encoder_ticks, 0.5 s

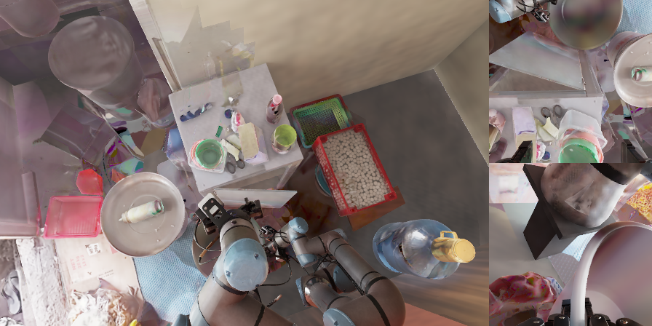R joints 92 -96 155 -130 -49 19, 180 88 221, -26 64 -72, 47 74 49, 15. L joints 42 -101 43 -51 -70 -43, 368 147 908, 47 -1 -88, 2 100 0, 88. Camera 266 142 1705, 25 -9 -96, -31 -95 0
3094,960,3808,564,1491,2261,15,2522,896,2535,1467,1253,1555,88

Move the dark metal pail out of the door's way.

3193,1032,3775,473,1503,2352,0,2522,896,2535,1467,1253,1555,88
